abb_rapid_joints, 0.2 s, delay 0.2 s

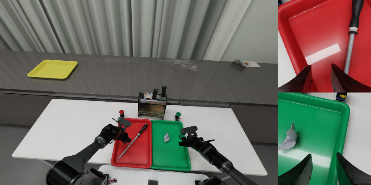R joints 27 60 -28 -19 26 28, 245 -206 117, 61 14 -78, 25 -97 3, 30. L joints -25 73 -38 4 35 -5, 246 194 112, 42 -9 -90, -41 -91 -10, 28. Camera -120 74 894, 69 3 -72, 6 -100 1
T_ROB_R: MoveAbsJ [26.8,60.3,-27.7,-19.1,25.7,28.3], vmax, fine, tool0;
T_ROB_R: g_MoveTo 30.3;
T_ROB_L: MoveAbsJ [-24.9,72.6,-38.3,4.4,34.5,-5.0], vmax, fine, tool0;
T_ROB_L: g_MoveTo 27.7;

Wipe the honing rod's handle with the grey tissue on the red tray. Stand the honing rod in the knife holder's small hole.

T_ROB_R: MoveAbsJ [35.7,78.2,-43.3,-19.0,38.2,32.1], vmax, fine, tool0;
T_ROB_R: g_MoveTo 29.7;
T_ROB_L: MoveAbsJ [-31.0,93.8,-58.4,1.8,51.9,-4.0], vmax, fine, tool0;
T_ROB_L: g_MoveTo 27.4;
